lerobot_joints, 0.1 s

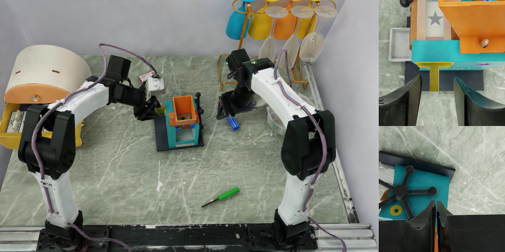R joints 19 110 94 -67 -4 89, 357 -138 136, 11 11 -99, -93 -33 -14, 0. L joints -18 111 80 -28 50 52, 389 68 119, 10 -84 -54, -99 -11 0, 40. Camera -180 3 960, 52 -4 -85, -2 -100 3
{"right_j1.pos": 18.5, "right_j2.pos": 109.5, "right_j3.pos": 94.4, "right_j4.pos": -67.2, "right_j5.pos": -3.8, "right_j6.pos": 88.6, "right_grip.pos": 0, "left_j1.pos": -17.7, "left_j2.pos": 110.7, "left_j3.pos": 79.8, "left_j4.pos": -27.9, "left_j5.pos": 49.9, "left_j6.pos": 51.9, "left_grip.pos": 46}

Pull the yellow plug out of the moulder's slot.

{"right_j1.pos": 13.9, "right_j2.pos": 97.2, "right_j3.pos": 74.2, "right_j4.pos": -62.8, "right_j5.pos": -8.0, "right_j6.pos": 80.7, "right_grip.pos": 39, "left_j1.pos": -18.0, "left_j2.pos": 110.7, "left_j3.pos": 80.3, "left_j4.pos": -26.9, "left_j5.pos": 49.5, "left_j6.pos": 50.6, "left_grip.pos": 45}
